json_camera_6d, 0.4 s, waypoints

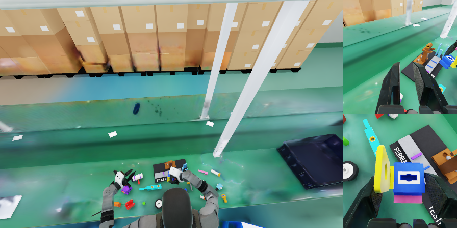R -4 444 968, -67 34 66, 32 -67 67, 53. L -242 362 879, 58 -43 69, 80 44 -40, 17. Camera 1129, -1 -66 -75
{"right": {"position": [-0.004, 0.444, 0.968], "rotation": [-0.673, -0.658, -0.336, 0.320, -0.670, 0.670], "gripper": 0.053}, "left": {"position": [-0.242, 0.362, 0.879], "rotation": [0.127, -0.788, -0.603, 0.803, 0.439, -0.404], "gripper": 0.017}}

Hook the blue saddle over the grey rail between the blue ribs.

{"right": {"position": [-0.019, 0.441, 0.962], "rotation": [-0.509, -0.842, -0.179, 0.617, -0.502, 0.607], "gripper": 0.012}, "left": {"position": [-0.242, 0.362, 0.879], "rotation": [0.126, -0.787, -0.604, 0.802, 0.440, -0.405], "gripper": 0.017}}
